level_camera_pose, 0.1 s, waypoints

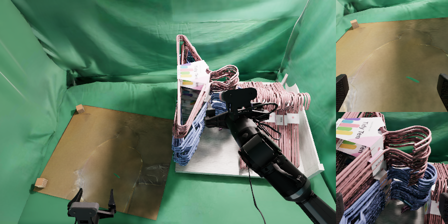R 131 529 351, -8 53 84, 100 0 10, 100. L -314 779 176, -6 31 95, 98 18 0, 100. Camera 910, -7 84 54, 100 8 0
R533632338492553584600500510100 L421695294494531595598518500100

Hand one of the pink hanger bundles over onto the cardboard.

R520631344490550586599499512100
